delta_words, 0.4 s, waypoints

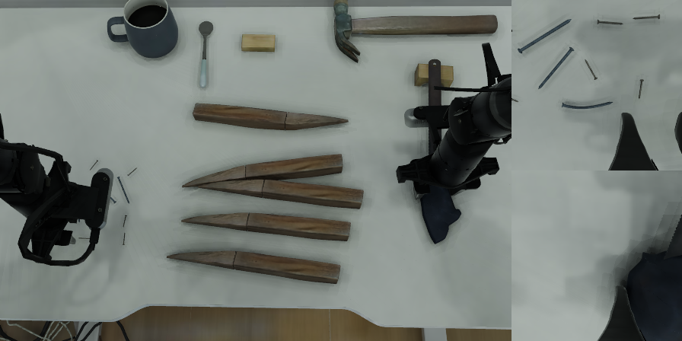R 258 822 335, 0 100 -1, 100 0 8, 49. L -306 787 265, 0 100 0, -6 0 -100, 36. Camera 842, -3 91 41, 100 3 0

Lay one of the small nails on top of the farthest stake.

R up 6 near 1 ccw 1 open 21 L down 13 tipaway 0 close 21
